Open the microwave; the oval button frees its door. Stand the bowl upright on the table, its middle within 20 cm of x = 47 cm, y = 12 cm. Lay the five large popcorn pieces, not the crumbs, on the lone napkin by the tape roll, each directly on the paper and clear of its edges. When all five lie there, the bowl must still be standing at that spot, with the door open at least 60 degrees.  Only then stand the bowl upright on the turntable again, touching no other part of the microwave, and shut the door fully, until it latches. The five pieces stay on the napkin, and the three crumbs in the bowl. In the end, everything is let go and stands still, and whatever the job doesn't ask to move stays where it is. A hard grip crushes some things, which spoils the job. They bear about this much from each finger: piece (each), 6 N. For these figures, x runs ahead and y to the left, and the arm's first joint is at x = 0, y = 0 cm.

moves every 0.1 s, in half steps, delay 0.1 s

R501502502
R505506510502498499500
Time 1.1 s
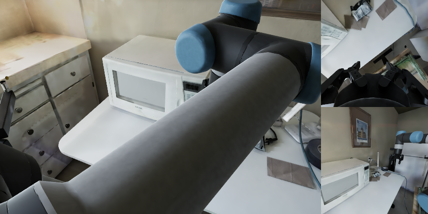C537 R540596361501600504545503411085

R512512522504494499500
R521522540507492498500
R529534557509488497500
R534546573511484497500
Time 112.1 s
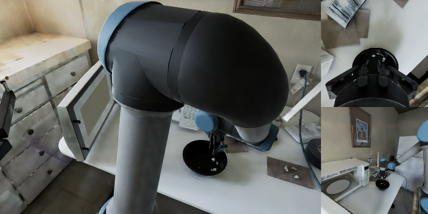C537 R557664395500600500520500402027

hold
R501500498499486502511
R501500498499470502511
R501500496500456500511
R501500496500446500511
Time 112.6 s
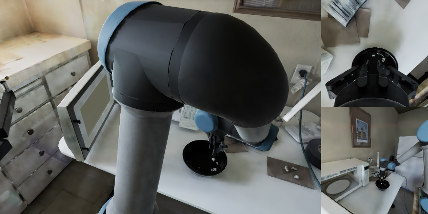C537 R556664395500600500524500403030

R501498496500440500500
R504498495500438500500
R504498495500436500500
R504496495500436500500
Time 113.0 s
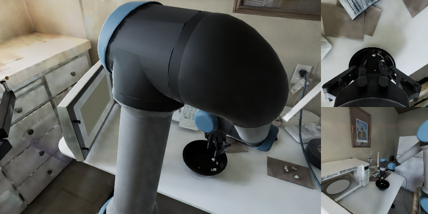C537 R556664394500600499547499412038

R504496495502452501500
R503496497502466501500
R503496497502482501500
R502494499502490501500
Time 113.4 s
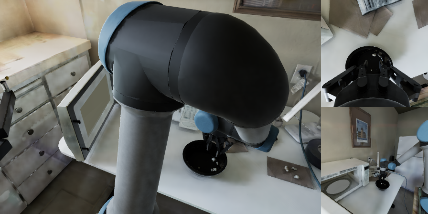C537 R556664394500600499565500424038

R502494499
R504494501
R502494501
R502496501
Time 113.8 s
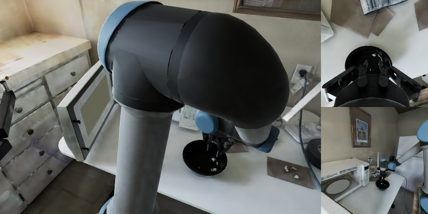C537 R556664394500600500567500426038

hold
hold
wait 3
R500502500498502499495
R500502500498502499495
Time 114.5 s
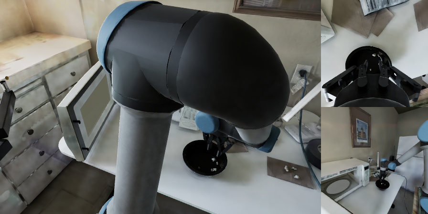C537 R557664394500600500567500426038

R500502500498500499495
hold
hold
hold
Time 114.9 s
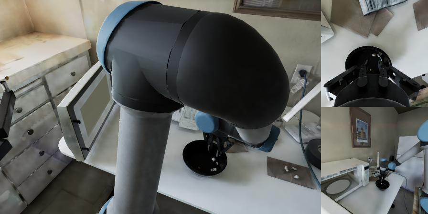C537 R557664394500600500567500426033

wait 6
R500498500502500501490
R500500500502500501490
R500500500502502501490
hold
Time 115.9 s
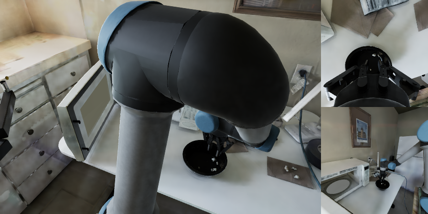C537 R557664394500600500567500426030

hold
hold
hold
hold
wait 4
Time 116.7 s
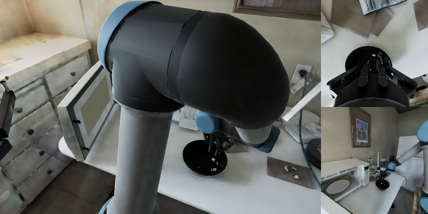C537 R557664394500600500567500425023

R500510500
R498522499
R497534497
R497542497
R495544496
R497538497
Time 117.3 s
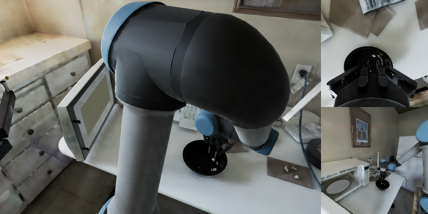C537 R557667394500600501567500425023

R497536497
R497536497
R495534496
R495534496
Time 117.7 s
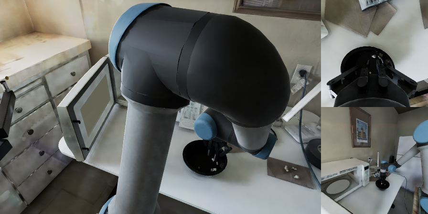C537 R556670393500600501566501425023

R495532496
R497530497
R497528497
R497526497
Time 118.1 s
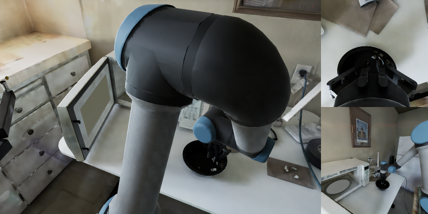C537 R556673393500600501566501425023

R497524497
R497522497
R497520497
R497520497
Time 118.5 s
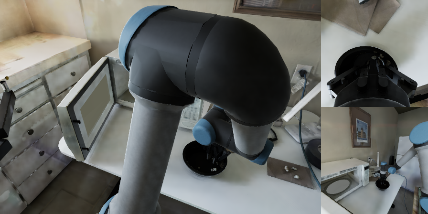C537 R556676393500600501566501425023

R497516497
R498512499
R499510502
R501508502
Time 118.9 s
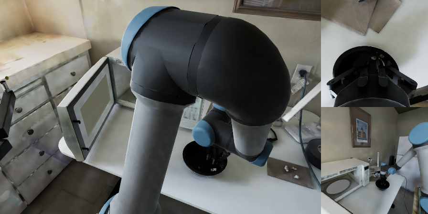C537 R556677393500600501566501425023

R503506505
R505504506
R506504506
R506502506
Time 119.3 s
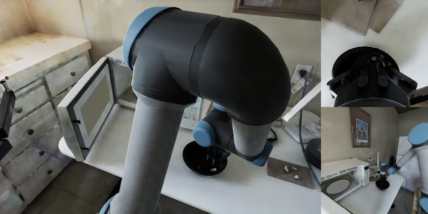C537 R556677393500600500566500425023

R506502506
R508502507
R508502507
R508502507
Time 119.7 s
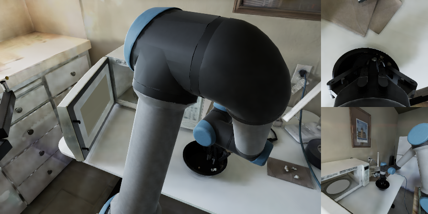C537 R557678394500600500566500425023

R506502506
R505502504
R503502503
hold
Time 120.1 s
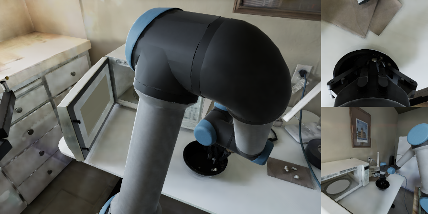C537 R558678394500600500567500425023

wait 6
R500500500500500500495
R500500500500500500495
R500500500500500500495
hold
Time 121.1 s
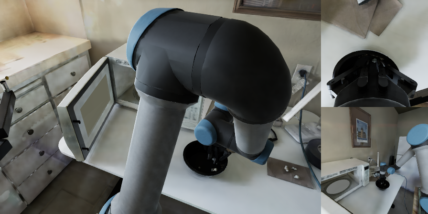C537 R558678395500600500567500425021

hold
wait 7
R500476500
R500452500
R511410499
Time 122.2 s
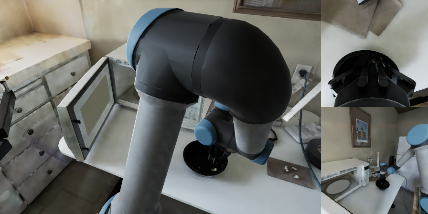C537 R558677395499600500567500425018

R521374498
R521390500
R517418499
R511448499
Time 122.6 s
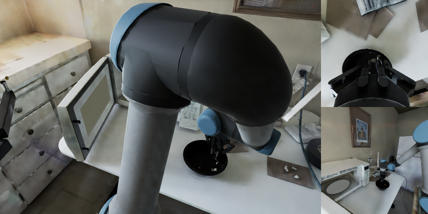C537 R559666394499600500567500425018

R506472500
R504484501
R501490502
R501492502
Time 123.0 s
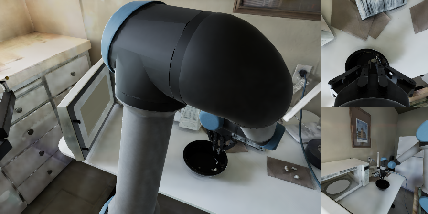C537 R560662394499600500567500425018

R499496502
R500498500
hold
hold
